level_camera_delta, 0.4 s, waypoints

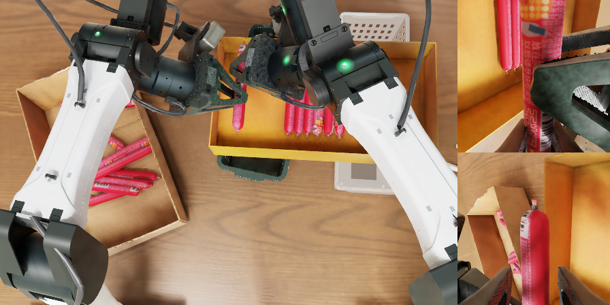R -35 651 273, -66 70 26, 71 70 -7, 34. L -45 651 229, 79 61 -7, 61 -80 -3, 16. Camera 875, -9 97 22, 100 9 0

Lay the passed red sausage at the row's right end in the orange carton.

R501501501500501499497 L500500500500500500494
